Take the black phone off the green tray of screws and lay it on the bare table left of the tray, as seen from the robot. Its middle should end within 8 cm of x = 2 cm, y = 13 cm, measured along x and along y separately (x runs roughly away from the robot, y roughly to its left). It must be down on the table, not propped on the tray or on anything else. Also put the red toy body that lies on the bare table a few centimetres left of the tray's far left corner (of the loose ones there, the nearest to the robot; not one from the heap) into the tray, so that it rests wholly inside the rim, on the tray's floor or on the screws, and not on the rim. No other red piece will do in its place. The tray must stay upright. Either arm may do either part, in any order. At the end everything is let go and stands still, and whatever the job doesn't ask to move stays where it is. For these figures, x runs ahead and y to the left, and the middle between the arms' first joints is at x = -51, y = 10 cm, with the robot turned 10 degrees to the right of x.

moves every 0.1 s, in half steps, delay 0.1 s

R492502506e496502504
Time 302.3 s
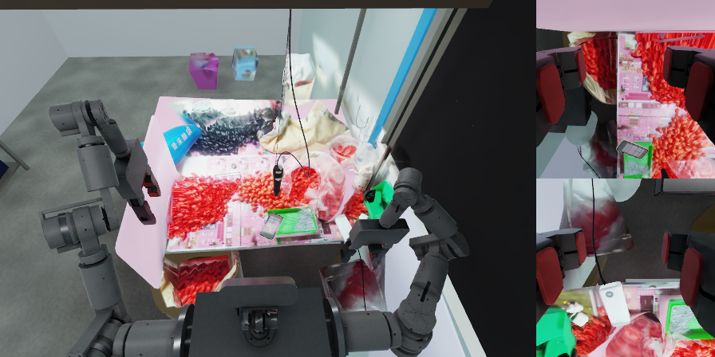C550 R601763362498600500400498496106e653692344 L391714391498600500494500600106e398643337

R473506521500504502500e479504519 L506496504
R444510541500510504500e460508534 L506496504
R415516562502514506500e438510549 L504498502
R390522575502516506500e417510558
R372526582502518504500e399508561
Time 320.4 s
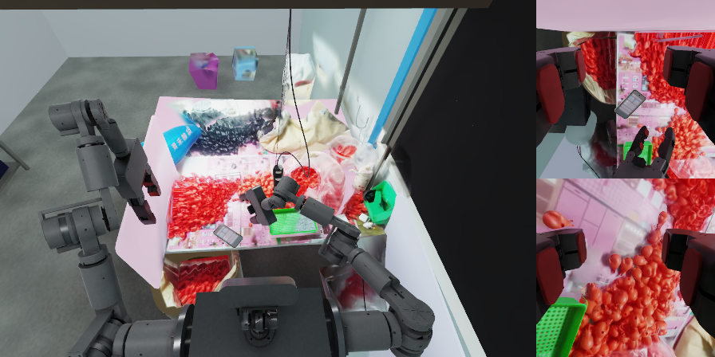C550 R479789438470583546456445571106e574705360 L391713391498600500494499600106e398643337

R496476502506486492500
R488474499509480488500
R490482498504484490500
R484482495504482490500
R484482495509478488500
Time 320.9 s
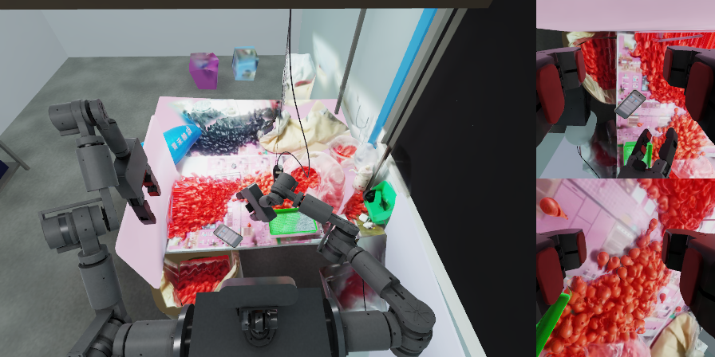C550 R477783438470583547444445562106e571701360 L391713391498600500494499600106e398643337

R488484497506482490500
R494494498502492496500
R496498498
hold
hold
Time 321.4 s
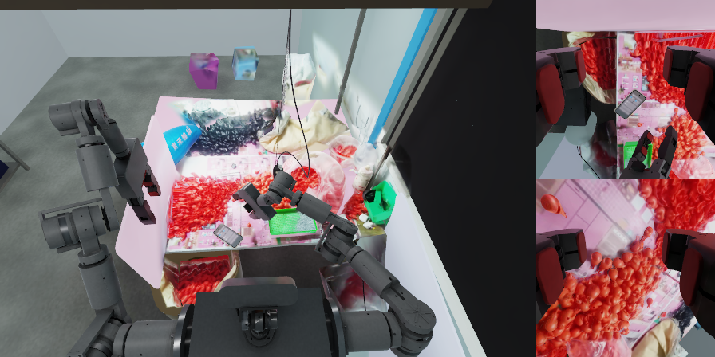C550 R475781437470583547435446554106e570698359 L391713391498600500494499600106e398643337

hold
R500502498502498498500e500500500
R500504494504490492500e498500500
R503508488507478486500e496500498
R503512482509468478500e496500498
R503514476511460474500e490498498
R501516472511454470500e492498498
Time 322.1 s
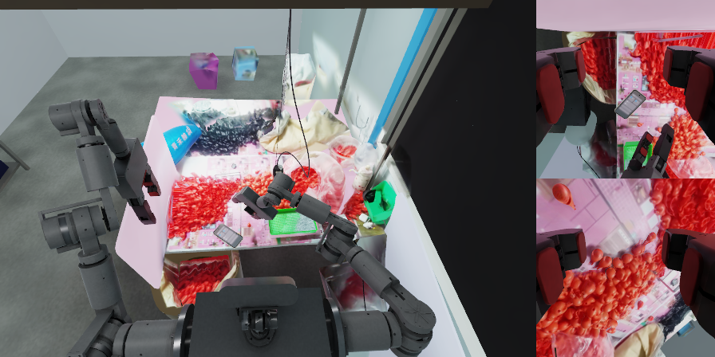C550 R476782435471584546421452538106e569698359 L391713391498600500494499600106e398643337

R503520470512452467500e488496495
R505520470514448467500e488498495
R505518468514446467500e494500498
R507518470512448467500e492498498
R509518472509452468500e490498496
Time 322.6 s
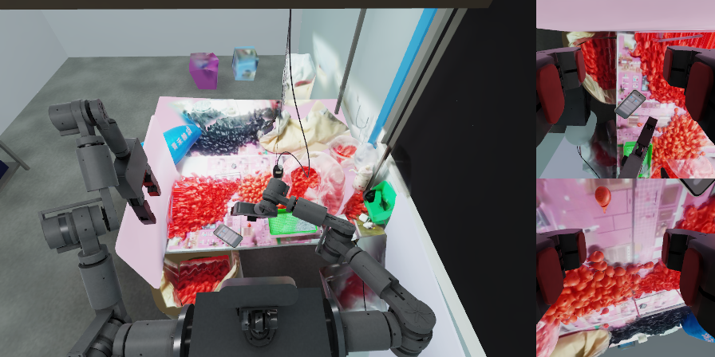C550 R477787428476586544403477492106e567698359 L391713391498600500494499600106e398643337

R507516474509458472500e494500498
R507514480507464478500e496500498
R505510484505472484500e498500500
R504506490502484490500e498500498
R502502496502494496500e496500498
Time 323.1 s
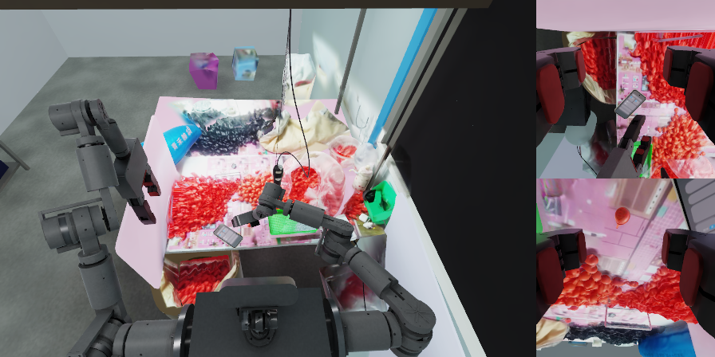C550 R478790422479588543408497461106e566698358 L391713391498600500494499600106e398643337

hold
hold
hold
hold
R500506498498498498495
R502512496496496498495
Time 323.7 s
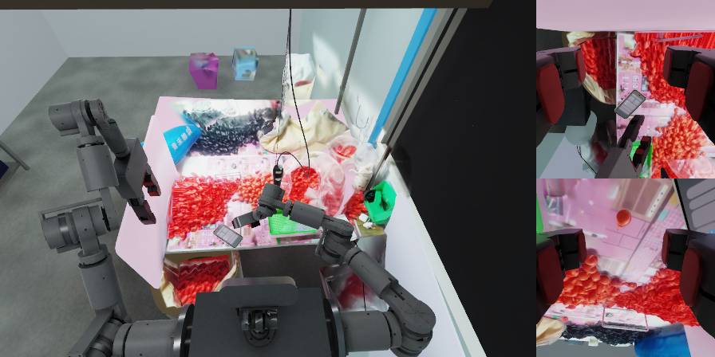C550 R478791422480588543409499459098e566698358 L391713391498600500494499600106e398643337

R502512496496496498492
R500510496496496498492
R500510496498496498492
R500508496498498498492
R500506498498498498517
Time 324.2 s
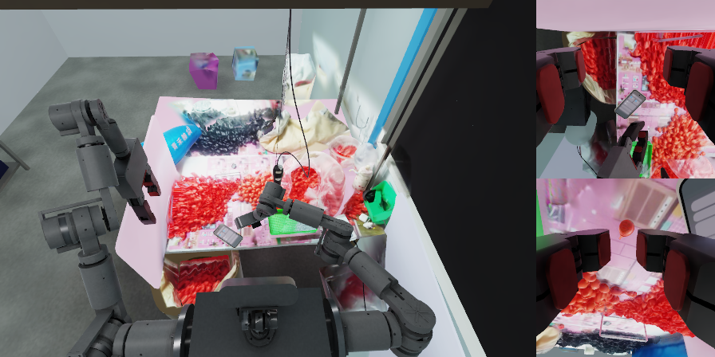C550 R480794421481590539410500457062e565697358 L391713391498600500494499600106e398643337

R500504500498498500492
R500506500500500500517
R500506500500500500492
R500504500500500500511
R500504500
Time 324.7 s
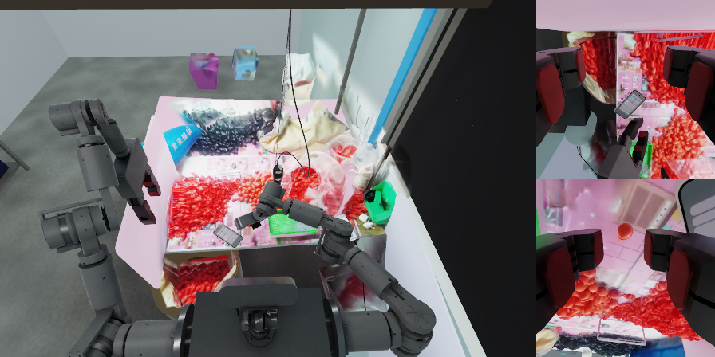C550 R479795420481590538410500456059e565697358 L391713391498600500494499600106e398643337

R500506500500500500510
R500506500
R500504500500500500515
R500504498
R500504500500500500506e502514500
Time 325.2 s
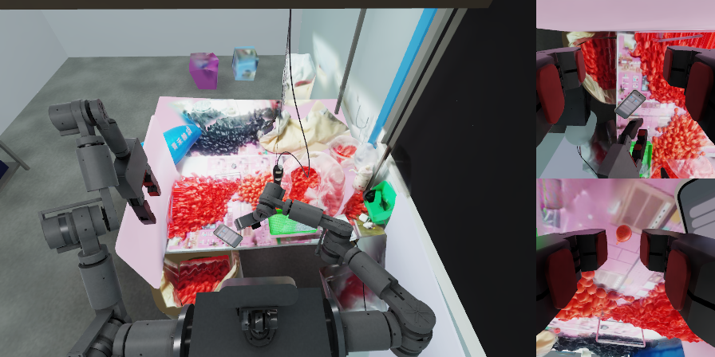C550 R479796420481590538410499456055e565698358 L391713391498600500494499600106e398643337

R500506500500500500506e500516500
R500506500
R500504500500500500514
R500502500
R500502500502498500507
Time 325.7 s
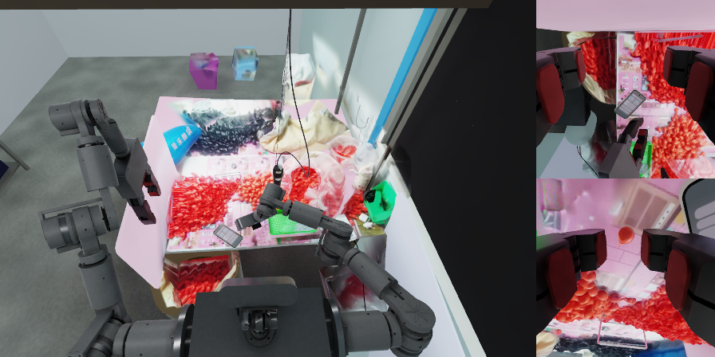C550 R480798421481590538410499456058e565699358 L391713391498600500494499600106e398643337

hold
hold
R500500498500500500511
hold
R500500500500500500509
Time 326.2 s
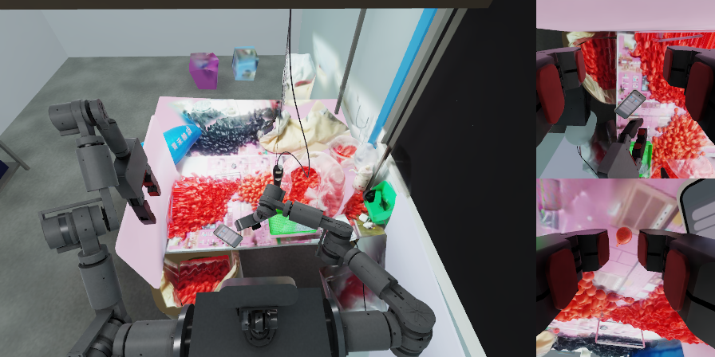C550 R479798420480590539410500455054e566699358 L391713391498600500494499600106e398643337

hold
hold
R500500500500500500509
hold
R500500500500500500505
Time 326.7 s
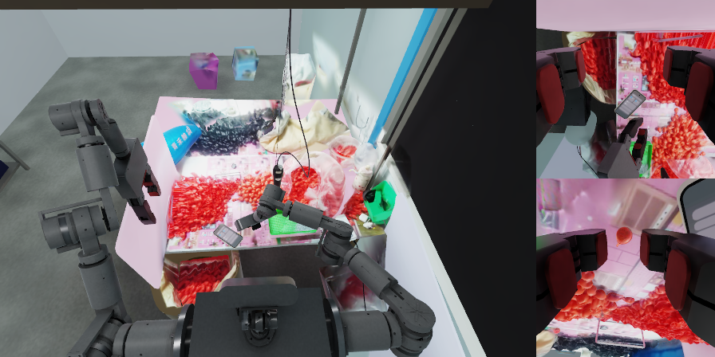C550 R479798420480590539410500455056e566699358 L391713391498600500494499600106e398643337

hold
hold
R498500500500500500507
hold
hold
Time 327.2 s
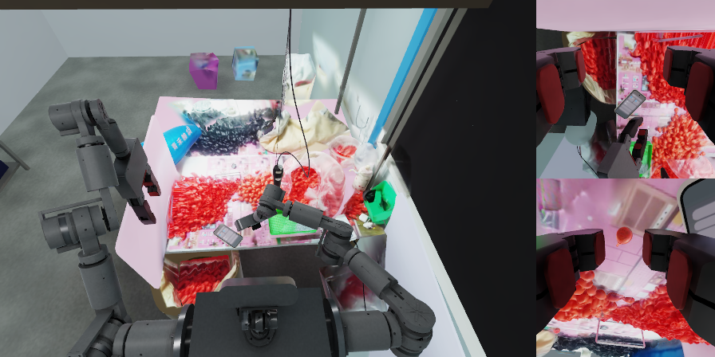C550 R479798420480590539410500456055e566699358 L391713391498600500494499600106e398643337

R502500500500500500511
hold
R500500500500500500508
hold
hold
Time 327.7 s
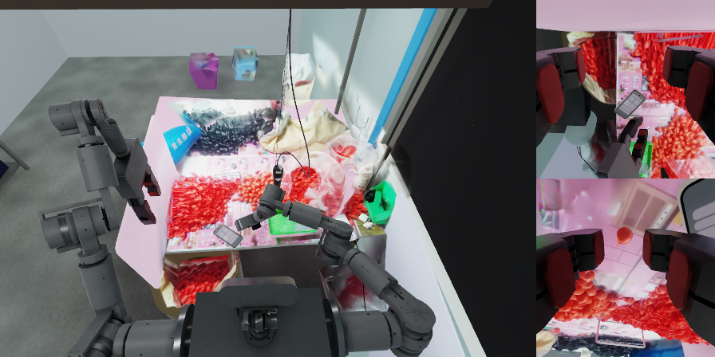C550 R479798420480590539410500456054e566699358 L391713391498600500494499600106e398643337

R500500500500500500511
hold
hold
R500500500500500500507
hold
